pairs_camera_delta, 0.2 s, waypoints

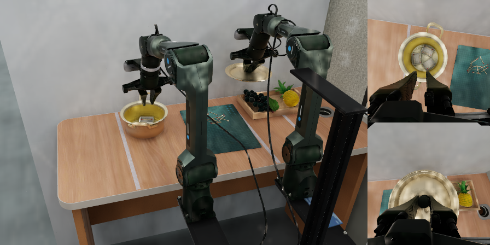R 235 -199 1326, -10 50 86, 98 -9 17, 22. L -119 -73 1214, -12 68 72, 91 -20 35, 21. Camera 734, 0 -84 -54

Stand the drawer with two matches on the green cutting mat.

R: position x=+34 y=-4 z=-4 rotation rx=+0.1 ry=+3.5 rz=+1.7 grip=-11 | L: position x=-4 y=+1 z=+9 rotation rx=-3.1 ry=+0.5 rz=-2.6 grip=-1
